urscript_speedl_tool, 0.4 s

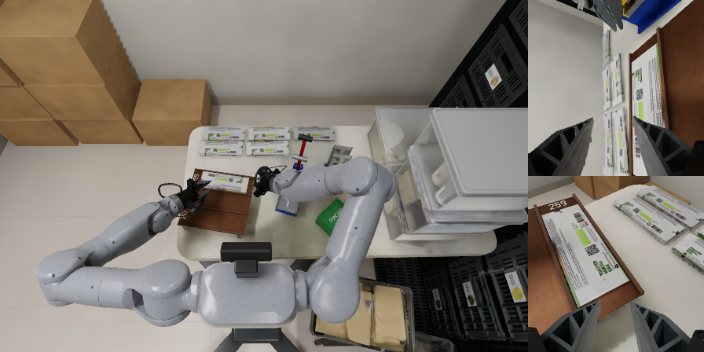R -29 1069 556, -53 72 45, 64 0 77, 24. L -216 1040 524, 63 36 69, -3 89 -45, 36. Camera 1212, 0 88 48, 100 -1 0

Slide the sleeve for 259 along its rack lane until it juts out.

speedl(in_tool([-0.018, -0.012, 0.063, 0.00, 0.04, 0.00]), a=5) # right
rq_move(180) # right
speedl(in_tool([-0.222, 0.041, -0.105, 0.46, -0.12, 0.40]), a=5) # left
rq_move(144) # left
